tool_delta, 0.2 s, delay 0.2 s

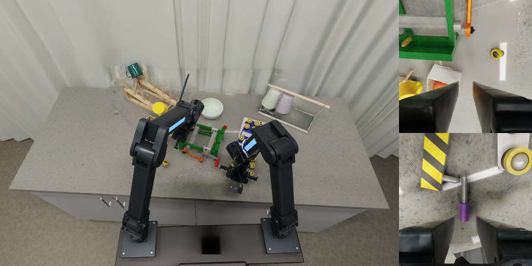R 175 1025 418, -3 100 -7, 93 0 -37, 27. L -96 876 569, -30 93 20, -31 10 -95, 17. Camera 1059, 0 83 56, 100 0 0

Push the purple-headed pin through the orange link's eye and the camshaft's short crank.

R501499513501501499499 L500500500500500500499
